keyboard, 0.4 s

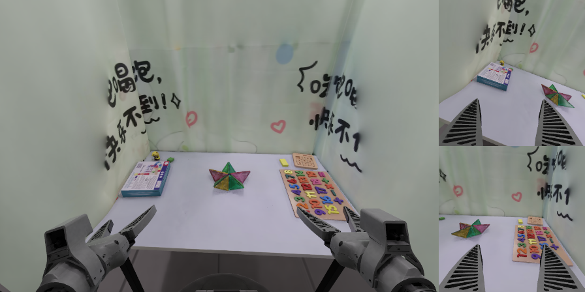R 289 404 339, 1 34 94, 100 -2 -1, 119. L -246 420 332, -2 38 93, 95 -29 14, 119. Base. Camera 584, 0 50 87, 100 0 0

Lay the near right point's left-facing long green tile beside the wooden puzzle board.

B 19 6 -0.1
